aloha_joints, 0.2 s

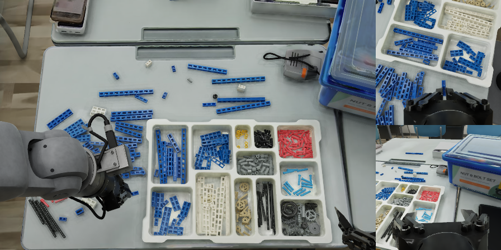R joints -124 68 69 137 31 -27 -25, 302 -317 138, 79 22 -56, 26 -97 -2, 88. L joints -57 -53 124 -121 -85 23 1, 344 122 47, 8 -26 -96, -96 -27 -1, 5. Camera 111 2 997, 38 0 -93, 0 -100 0
[-0.996, -0.929, 2.157, -2.104, -1.481, 0.404, 0.025, 0.06, -2.157, 1.186, 1.207, 2.391, 0.539, -0.469, -0.435, 1.00]

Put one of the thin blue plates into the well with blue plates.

[-1.004, -0.932, 2.142, -2.122, -1.511, 0.420, 0.007, 0.00, -2.157, 1.186, 1.207, 2.391, 0.539, -0.469, -0.435, 1.00]
